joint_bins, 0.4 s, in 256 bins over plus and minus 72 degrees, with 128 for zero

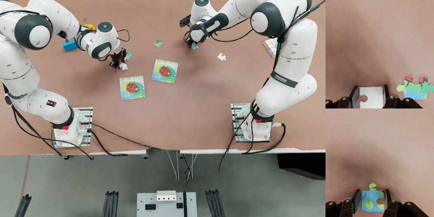R joints 21 32 10 -119 -12 150 6, 493 -218 10, 0 -1 -100, 55 -83 0, 48. L joints -17 19 -16 -145 15 163 -104, 361 254 11, 0 0 -100, 84 -55 0, 47. Camera -300 -1 1165, 30 0 -96, -3 -100 -1

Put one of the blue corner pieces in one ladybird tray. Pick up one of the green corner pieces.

128 128 128 128 128 128 128 89 127 128 128 128 129 127 127 88
